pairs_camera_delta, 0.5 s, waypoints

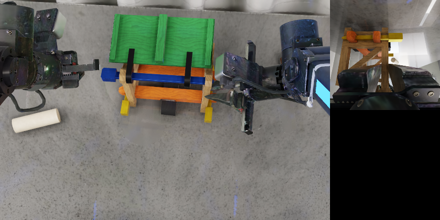R 87 -32 794, -81 12 57, -12 93 -36, 14. L -154 -68 758, 37 -7 92, -93 2 38, 0. Camera 834, 0 -35 -94

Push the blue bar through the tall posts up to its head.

R: position x=-2 y=-2 z=-3 rotation rx=+0.2 ry=+0.8 rz=-0.5 grip=-14 | L: position x=+0 y=+0 z=+0 rotation rx=+0.1 ry=+0.1 rz=+0.0
